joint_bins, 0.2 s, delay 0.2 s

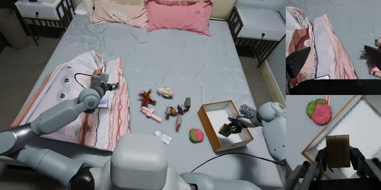R joints -57 -33 9 92 54 -11 -72, 364 -489 154, 12 25 -96, 90 -44 0, 39. L joints 112 21 -100 -123 -139 30 -56, 551 226 286, 82 -8 -57, -11 -99 -1, 101. Camera -95 -9 1115, 56 3 -83, 8 -100 2

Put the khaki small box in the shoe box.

126 133 125 130 127 127 135 0 128 128 128 128 128 128 128 255
